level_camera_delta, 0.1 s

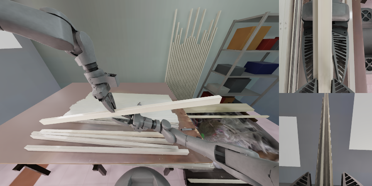R -154 388 340, -95 -30 4, -5 1 -100, 43. L -157 332 340, 20 98 0, -4 0 -100, 17. Base. Camera 652, 0 54 84, 100 0 0

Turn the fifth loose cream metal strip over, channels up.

R501499501500500500501 L500499501500500500483 B500500500
